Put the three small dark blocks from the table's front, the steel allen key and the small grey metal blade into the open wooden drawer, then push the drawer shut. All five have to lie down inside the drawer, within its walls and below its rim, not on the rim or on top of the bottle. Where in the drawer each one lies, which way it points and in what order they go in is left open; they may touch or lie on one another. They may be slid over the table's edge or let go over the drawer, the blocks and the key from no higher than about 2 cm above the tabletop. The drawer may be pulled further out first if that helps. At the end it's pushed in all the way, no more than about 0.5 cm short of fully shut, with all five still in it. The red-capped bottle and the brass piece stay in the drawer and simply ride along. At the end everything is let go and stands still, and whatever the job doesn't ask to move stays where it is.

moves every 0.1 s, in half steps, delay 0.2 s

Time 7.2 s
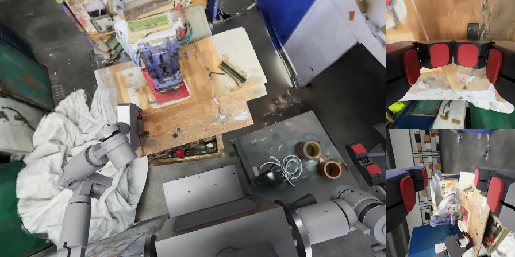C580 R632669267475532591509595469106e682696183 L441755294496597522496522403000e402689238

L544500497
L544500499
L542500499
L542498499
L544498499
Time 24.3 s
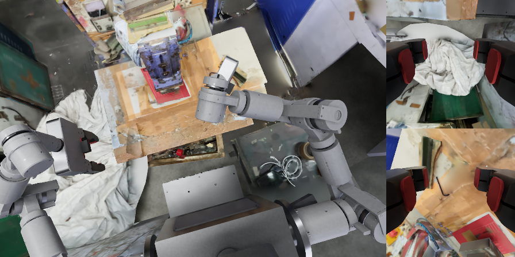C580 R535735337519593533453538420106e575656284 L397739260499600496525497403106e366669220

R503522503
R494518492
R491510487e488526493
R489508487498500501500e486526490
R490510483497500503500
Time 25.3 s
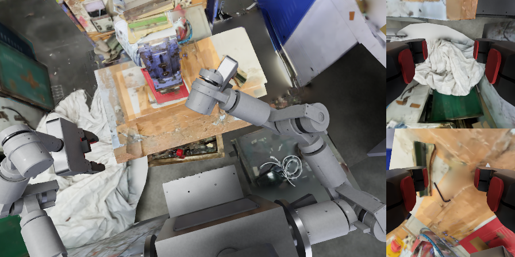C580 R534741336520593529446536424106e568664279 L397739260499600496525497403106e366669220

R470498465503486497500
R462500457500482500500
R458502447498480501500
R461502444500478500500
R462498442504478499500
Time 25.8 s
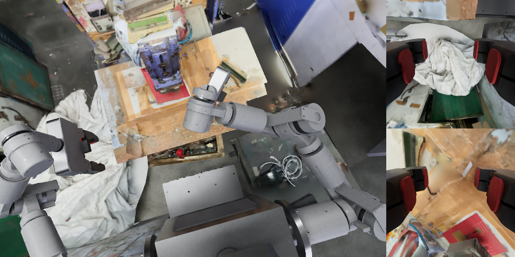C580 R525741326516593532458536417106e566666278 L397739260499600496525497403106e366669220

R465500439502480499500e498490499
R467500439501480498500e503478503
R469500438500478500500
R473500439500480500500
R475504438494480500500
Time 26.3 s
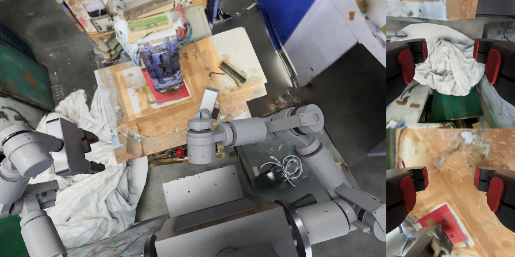C580 R516741311510592537475538411106e566665277 L397739260499600496525497403106e366669220

R479506440489480501500e513476512
R484504452491482502500e519466515
R487502463493488502500
R494502476496492501500
R496502484498494499500e509476506
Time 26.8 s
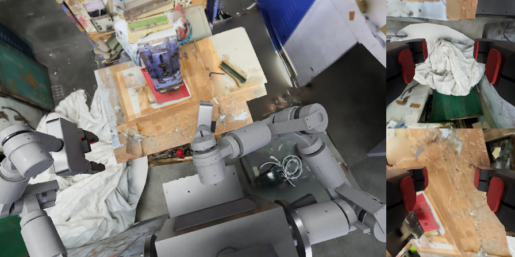C580 R511742297504595532489533406106e566662278 L397739260499600496525497403106e366669220

R495502486500496500500e509468506
R496500482500496500500
R496500482
R498500485500498500500
R498500485e504482501
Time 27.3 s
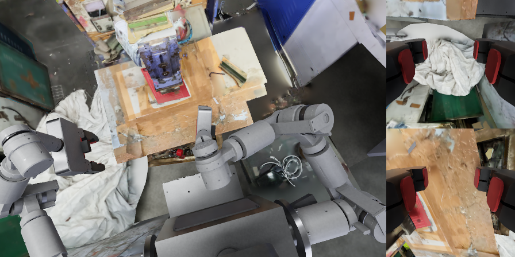C580 R510742293503595531494532405106e568658278 L397739260499600496525497403106e366669220

R500500484e504480501
R498500483
R500500485
R498500485
R500500485
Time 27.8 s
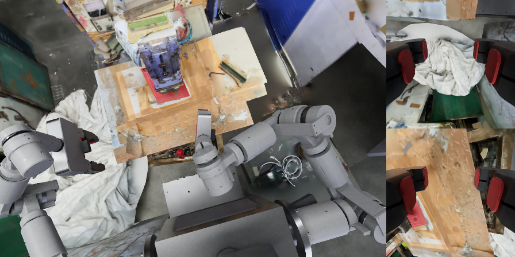C580 R510742289502595532494532405106e567656278 L397739260499600496525497403106e366669220

R500500492e502490501
Re504490501
hold
hold
hold
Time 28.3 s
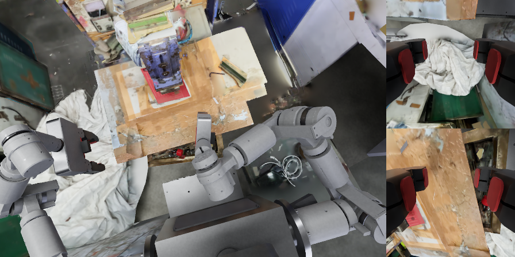C580 R509742286502595531495531405106e567654277 L397739260499600496525497403106e366669220

R500484500
R499470502
R512474524500506500500
R525484546500514500500
R540492575502522499500
R551498596502528499500
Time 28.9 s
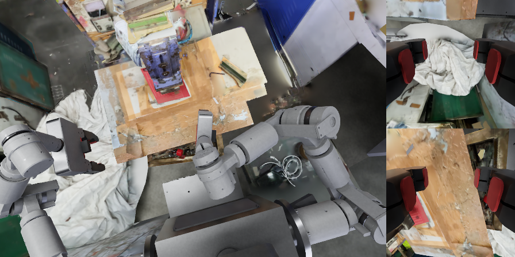C580 R512737290504595531490531405106e569652278 L397739260499600496525497403106e366669220

R557498606504532499500
R560498609504534499500
R558498607502534499500
R558498607502534499500e503522505
R554498599504532499500e490530497
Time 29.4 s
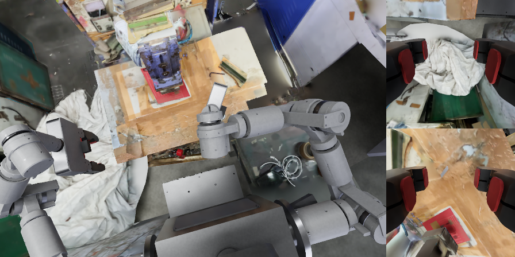C580 R527736318515594531463534414106e574653282 L397739260499600496525497403106e366669220

R553498595505530497500
R536504568502520499500
R522510543502514501500
R511518520500506500500
R502526507
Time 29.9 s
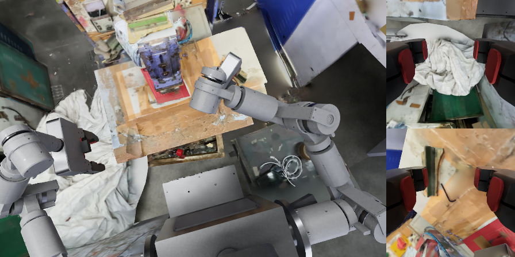C580 R538737340522593530445537425106e572658282 L397739260499600496525497403106e366669220

R498518501e496524499
R498504499e493516496
hold
hold
hold
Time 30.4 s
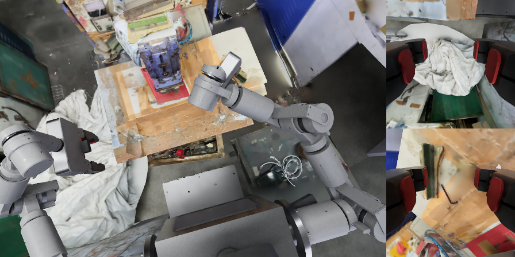C580 R538740341522593530444537426106e570661281 L397739260499600496525497403106e366669220

hold
R500502500
R500504500
R500504500
R500504500e491518494
R500506500e489520493
R503504503
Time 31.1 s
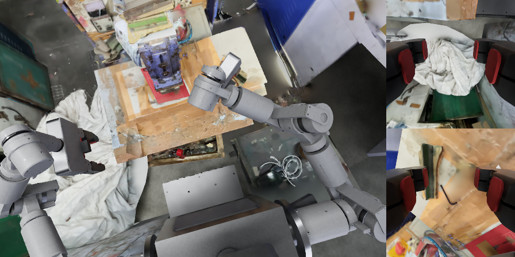C580 R538741340522593530445537425106e570662281 L397739260499600496525497403106e366669220

R500504500
R500504500
R500506500
R502506501
R500504500
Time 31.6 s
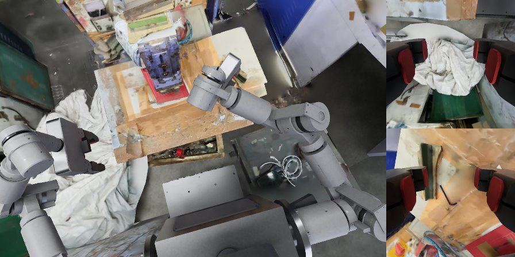C580 R538742340523593529445537425106e569664280 L397739260499600496525497403106e366669220

R500500500
R500500500
R500500500
R501498498
hold
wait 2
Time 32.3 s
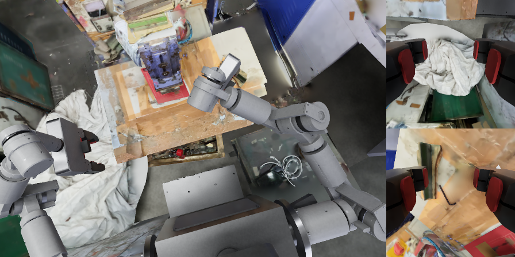C580 R538742340522593530445537425106e569665280 L397739260499600496525497403106e366669220

hold
R495502495
R489504489
R487504486
R488504484498498501500
R487504486497496503500
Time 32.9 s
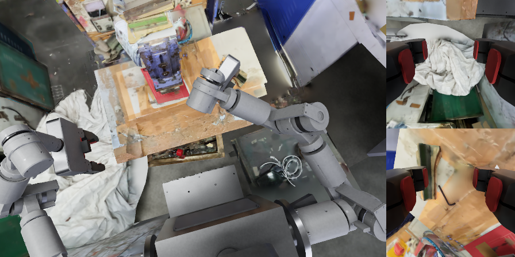C580 R537742339523593530444538426106e569665280 L397739260499600496525497403106e366669220

R485504486497494503500
R485502486500494500500e493508494
R484500483501494498500e490508491
R476498473502488499500
R467498462502484499500
